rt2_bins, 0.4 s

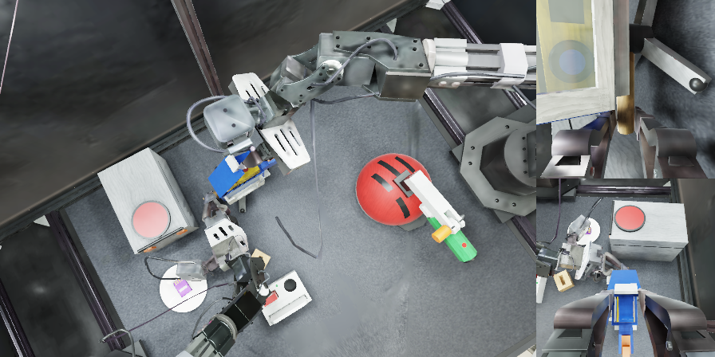R 263 32 229, 0 65 -76, 100 1 1, 24. L 258 115 40, 90 -6 -43, -43 2 -90, 16. Camera 131 52 753, 15 -8 -99, -51 -86 0

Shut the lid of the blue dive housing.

0 129 108 100 120 128 128 168 129 129 128 128 129 129 255
